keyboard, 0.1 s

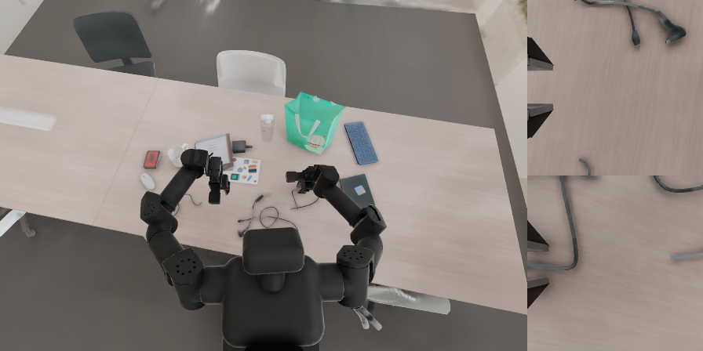R 173 1319 525, -26 97 -2, -9 0 100, 25. L -212 1213 472, 0 100 -9, -100 0 1, 33. Camera 1342, -1 91 42, 100 1 0

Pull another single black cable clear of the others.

R> r12 L> d11 f4 s5 x8
